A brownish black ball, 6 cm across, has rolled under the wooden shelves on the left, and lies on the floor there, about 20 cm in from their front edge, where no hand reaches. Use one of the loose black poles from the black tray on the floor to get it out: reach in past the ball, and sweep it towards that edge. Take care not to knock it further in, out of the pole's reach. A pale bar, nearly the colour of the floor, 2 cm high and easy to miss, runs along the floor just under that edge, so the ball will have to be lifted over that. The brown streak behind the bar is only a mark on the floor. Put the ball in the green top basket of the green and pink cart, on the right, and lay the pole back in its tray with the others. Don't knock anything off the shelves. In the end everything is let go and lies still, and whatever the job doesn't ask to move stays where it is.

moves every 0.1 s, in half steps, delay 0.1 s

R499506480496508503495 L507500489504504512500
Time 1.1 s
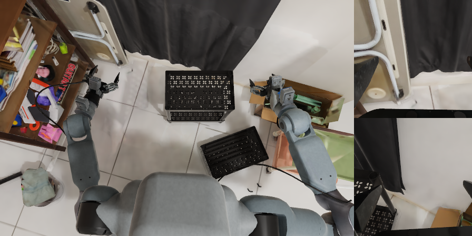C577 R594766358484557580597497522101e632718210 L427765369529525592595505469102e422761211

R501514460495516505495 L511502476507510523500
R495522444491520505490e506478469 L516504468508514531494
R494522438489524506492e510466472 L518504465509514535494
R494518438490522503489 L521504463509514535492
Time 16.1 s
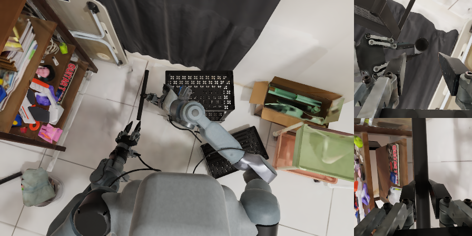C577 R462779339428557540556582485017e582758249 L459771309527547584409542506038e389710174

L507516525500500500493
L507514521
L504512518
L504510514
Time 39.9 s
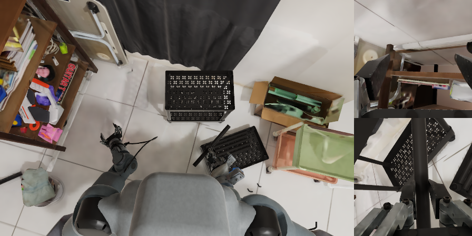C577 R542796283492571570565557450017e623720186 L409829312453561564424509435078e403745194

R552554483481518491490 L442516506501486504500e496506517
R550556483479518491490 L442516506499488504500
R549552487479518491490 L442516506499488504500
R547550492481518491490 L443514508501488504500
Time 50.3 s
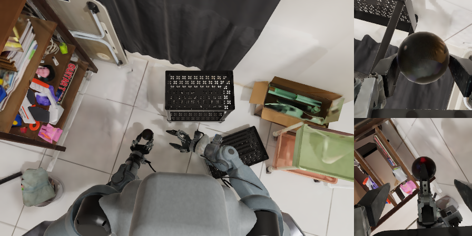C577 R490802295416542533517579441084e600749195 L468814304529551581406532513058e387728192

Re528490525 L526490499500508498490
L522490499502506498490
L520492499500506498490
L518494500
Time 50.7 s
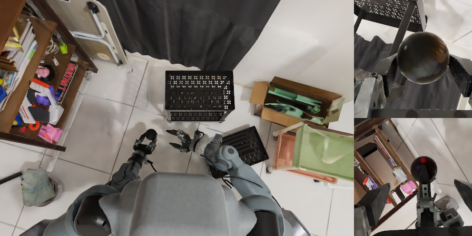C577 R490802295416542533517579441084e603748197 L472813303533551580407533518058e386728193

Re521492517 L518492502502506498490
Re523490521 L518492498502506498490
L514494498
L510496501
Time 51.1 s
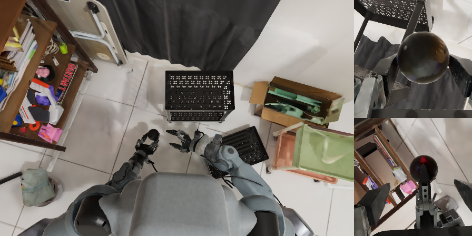C577 R490802295416542533517579441084e605747199 L475812303537550579408534521058e386728194

L506498501
L502498502
hold
hold
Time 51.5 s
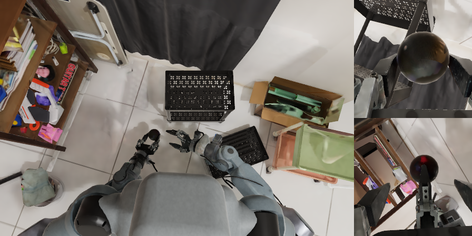C577 R490802295416542533517579441084e605747199 L476811303537550578409534521058e386729194

hold
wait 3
R472514504500500500496
R448528507
R436528507
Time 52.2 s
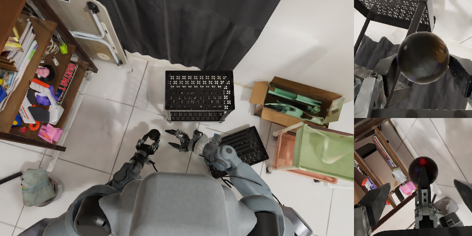C577 R487804296416543533517579441082e604748200 L476811303537550578409534521058e386729194

R464520503
R473514508500500500491
R473516512500500500491e483514521
R467512510500500502494e481516523
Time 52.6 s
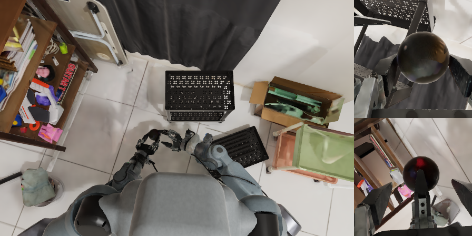C577 R479808297416542533517579441076e597753202 L476811303537550578409534521058e386729194

R475512507
R479510507
R485508506
R487508506
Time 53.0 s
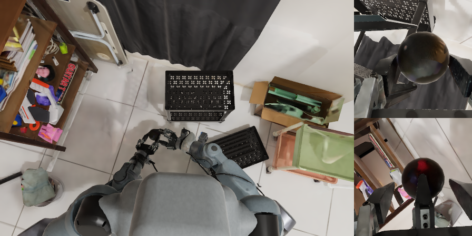C577 R474810299416542533516579441072e594756205 L476811303537550578409534521058e386729194

R487506506
R485504506
R486506504
R490504501500498500460
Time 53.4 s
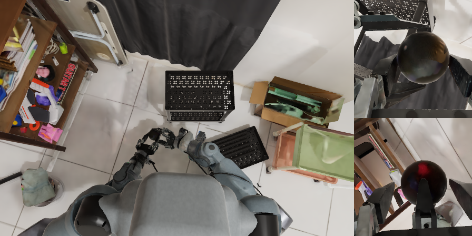C577 R472811300416542533516579441072e592757207 L476811303537550578409534521058e386729194

R496500501500500500460
R498498500500500500460
R498498500500500500460
R498498500500500500460
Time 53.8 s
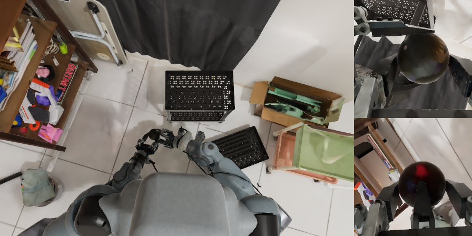C577 R471812300416542533517579441057e592757207 L476811303537550579408534521058e386729194

R498498500500500500460
hold
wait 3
L502500500500502500523
L502500500500502500523
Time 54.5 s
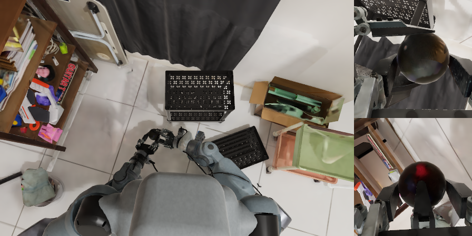C577 R471812300416543533517579441057e591757207 L476811303537550579408534521058e386729194

L500500500500500500521
L496500503500500500507
hold
hold
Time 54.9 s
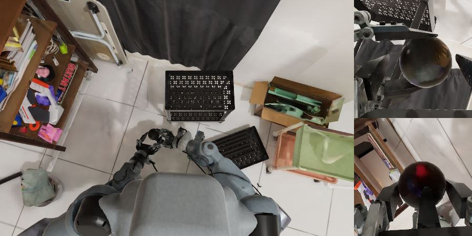C577 R471811300416542533517579441057e591758207 L476811303537550578409535522080e386729194

hold
hold
L490478483
L481456464
L488462467
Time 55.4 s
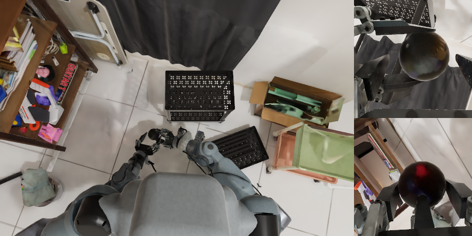C577 R471811300416542533517579441057e591758207 L475809301538550578409534522080e384726194

L490460467
L483452462
L488464467
R525488491 L496484484
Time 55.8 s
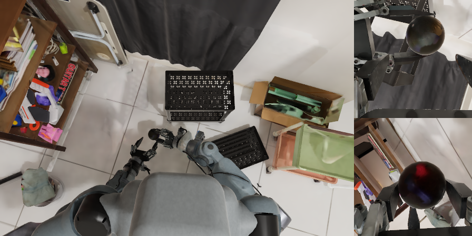C577 R471811300416542533517579441057e592757207 L472801294538550578409535522080e378716194

R550474481 L498496498
R554472481
R552470485503498496490
R559468488505498491490
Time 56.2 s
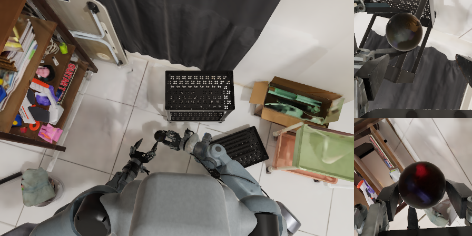C577 R480808297416543533517579441057e599752204 L471799293538550578409535522080e377713194

R563468489505498489490
R561468492504498487490
R566470493506498485490
R564468497506498487490
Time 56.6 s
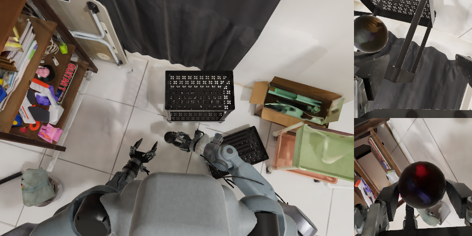C577 R493803295419549533525579444057e609744201 L471799293538550578409535522080e377713194

R564470495506498487490
R566470495506498485490
R566470495506498485490
R564470495506498485490
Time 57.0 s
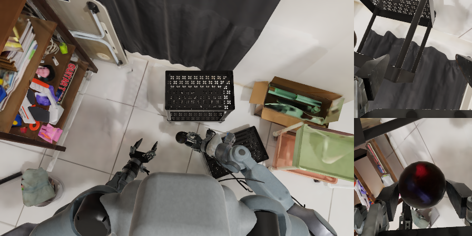C577 R507797294424555534534578448057e620734200 L471799293538550578409535522080e377713194

R566470495506498485490
R564470495506498485490
R564470495506498485490
R566470493506498485490
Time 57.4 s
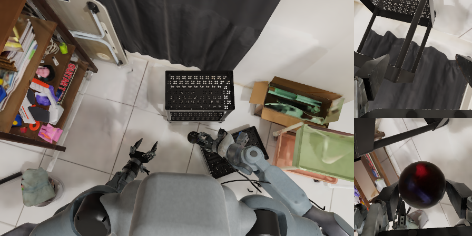C577 R520792293430562535543576451057e629719200 L471799293538550578409535522080e377713194

R564472495506498485490
R564474493506496483490
R566472493506496483490
R564472493506496485490
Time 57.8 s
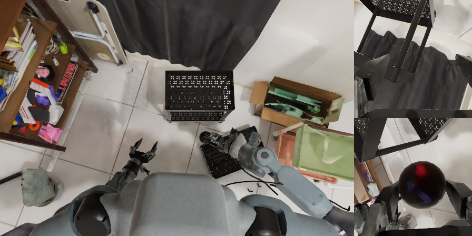C577 R534786293436568537551573455057e637701201 L471799293538550578409535522080e377713194

R563476489504496483490
R565476487504496483490e468520385
R572470494508500483490e456538369
R573470500508500483490
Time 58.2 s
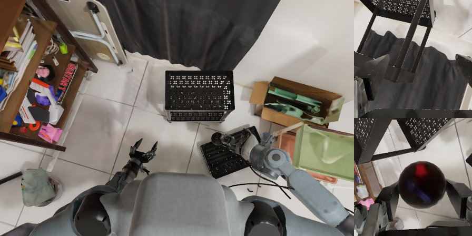C577 R545782291442573537560569459057e638689197 L471799293538550578409535522080e377713194

R568470495508498483490
R568472497508498483490
R568472495506500483490e475482449
R570472497508498483490e478470459
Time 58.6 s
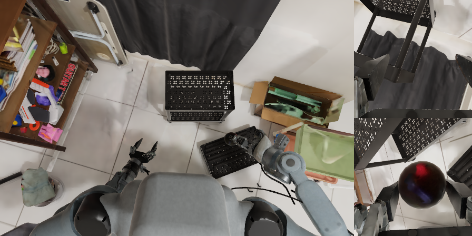C577 R561776290452578541569562463057e630692178 L471799293538550578409535522080e377713194

R568474493506498483490
R570474493506498481490
R572474492508498481490
R570474493508498481490e480460468
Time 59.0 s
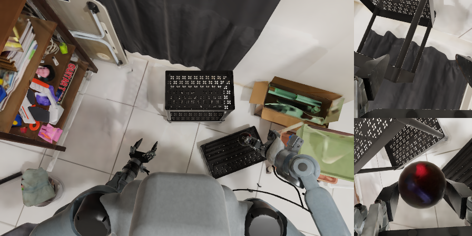C577 R574771288461581543577555467057e625687170 L471799293538550578409535522080e377713194

R568474493508500483490e487436480
R569476491506498481490
R571476490506498481490
R572474492506498481490e481442482
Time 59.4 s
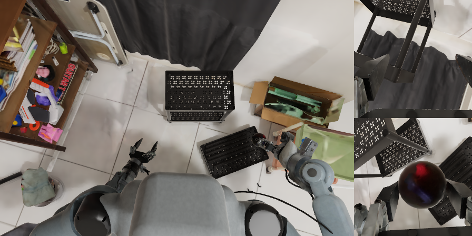C577 R588765287470583547584547472057e621679165 L471799293538550578409535522080e377713194

R573476490506500481490
R573476490506500481490
R573478490506498481490
R575480490506498483490
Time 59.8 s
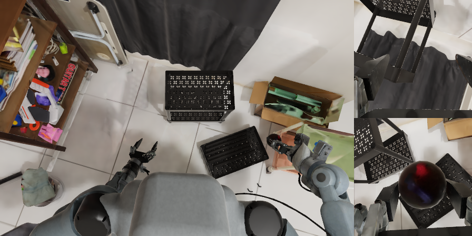C577 R601760286480584550590537475057e617670161 L471799293538550578409535522080e377713194

R573480488504500483490
R575484488504500485490
R575486488504498485490
R579490487504500487490
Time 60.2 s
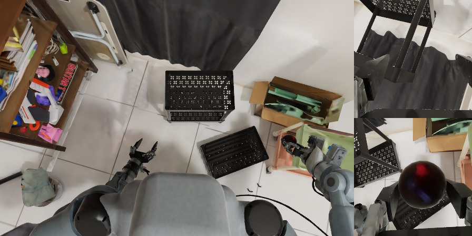C577 R615757284488584553594528478057e613665158 L471799293538550578409535522080e377713194

R577492488504500487490
R579494487504502487490
R577494488503502490490
R579498487503500492490
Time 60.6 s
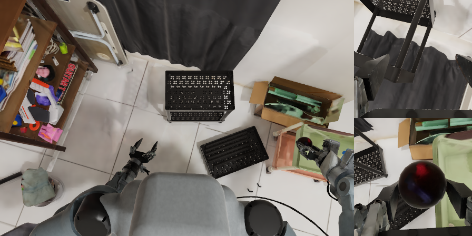C577 R629755282494583555596520480057e611665156 L471799293538550578409535522080e377713194

R581502487503500492490e502512500
R579506487503502492490e504516499
R575506490503502494490
R575508488503500494490
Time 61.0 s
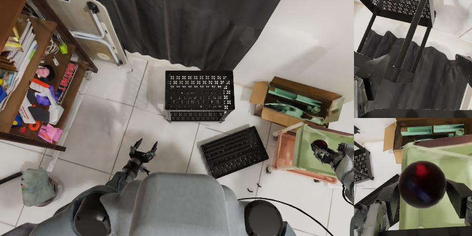C577 R644756279498582557597515481057e612666157 L471799293538550578409535522080e377713194

R577510486503500494490
R569530485e513526508
R561548488499502496490e517536510
R552548493501502496490
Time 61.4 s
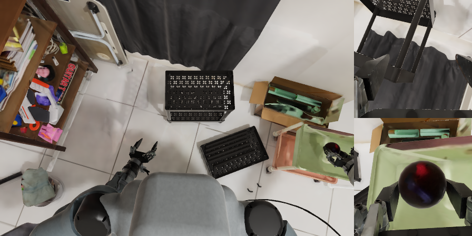C577 R658760277501581558598512482057e614668158 L471799293538550578409535522080e377713194

R532556496
R516566496
R506564497e511534509
R508544497e506530503
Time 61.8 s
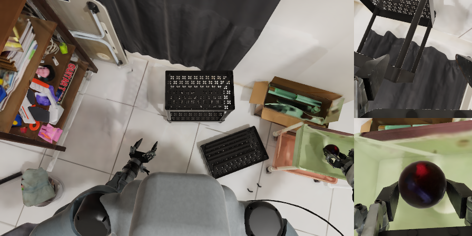C577 R663771276502581559598511482057e618672161 L471799293538550578409535522080e377713194

R506534501
R504530501
R502530500
R502524500
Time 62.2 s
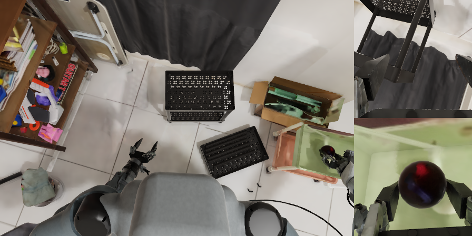C577 R663779276502581559598511481057e619676163 L471799293538550578409535522080e377713194

R502518502
R502514502
R504514501
R502516500
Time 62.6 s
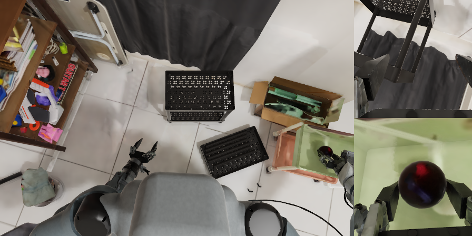C577 R663782276502581559598511481057e620677164 L471799293538550578409535522080e377713194

R504516499
R502510500
R504502501
hold
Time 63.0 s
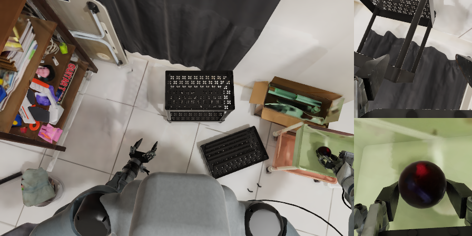C577 R663785276502581558598511481057e621678164 L471799293538550578409535522080e377713194

hold
hold
R502500502502500498519
R502500502502500498519
R500500500500500500517
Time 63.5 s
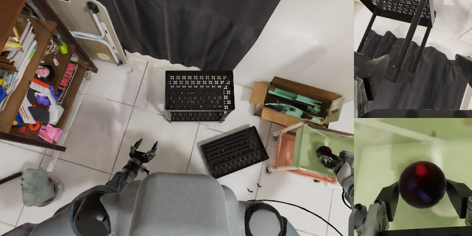C577 R664785276503581559598510481058e621678164 L471799293538550578409535522080e377713194

R500500498500500500506
hold
hold
hold
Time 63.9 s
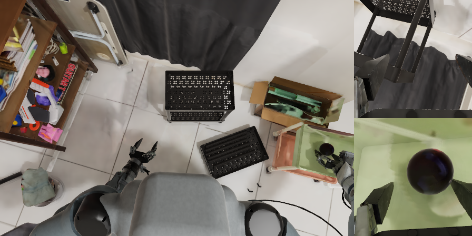C577 R664785276503581559598510481075e621678164 L471799293538550578409535522080e377713194

R499482490
R497464480
R500450472
R498444472
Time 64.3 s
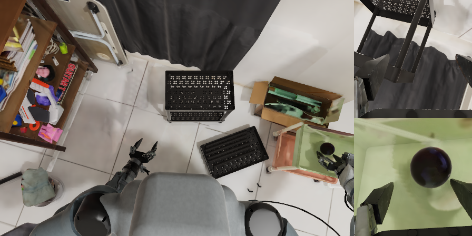C577 R663780274503581559598510481075e618677161 L471799293538550578409535522080e377713194

R499432476
R499424478e465488468
R500418482e466490470
R500416484
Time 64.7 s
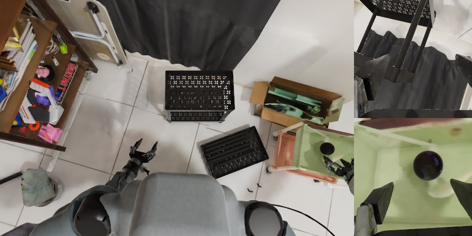C577 R663767268503581559598510481075e612672156 L471799293538550578409535522080e377713194

R498428488
R500442488
R499470494
R500490498
